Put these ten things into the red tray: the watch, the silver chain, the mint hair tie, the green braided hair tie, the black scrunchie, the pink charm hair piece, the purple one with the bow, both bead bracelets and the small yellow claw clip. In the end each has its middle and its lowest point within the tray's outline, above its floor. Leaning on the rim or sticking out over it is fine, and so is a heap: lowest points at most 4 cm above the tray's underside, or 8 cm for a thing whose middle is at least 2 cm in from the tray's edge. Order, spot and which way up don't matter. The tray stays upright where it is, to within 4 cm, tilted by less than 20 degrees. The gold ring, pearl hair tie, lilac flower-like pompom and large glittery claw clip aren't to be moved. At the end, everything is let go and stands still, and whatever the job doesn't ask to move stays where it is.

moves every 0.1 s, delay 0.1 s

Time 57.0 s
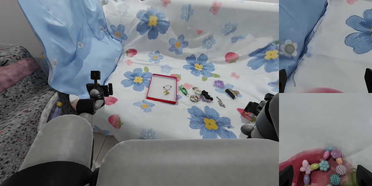C547 R684647346541577549576500435071e595583279 L445611371499537593600501501089e453609244

R498505501
R499504501
R500504500
R500503500
R500502500
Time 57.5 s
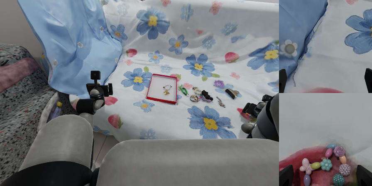C547 R683650346541577549576501435071e595581280 L445611371499537593600501501089e453609244

R500502500
R500503500
R500504499
R499505499
R498506499
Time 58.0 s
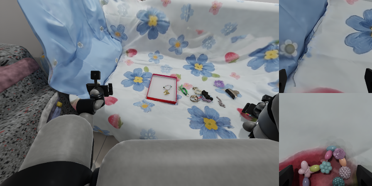C547 R684651346542576550576500435071e596580280 L445611371499537593600501501089e453609244

R500500500500500500500
R500500500
hold
R498503499
R499502499
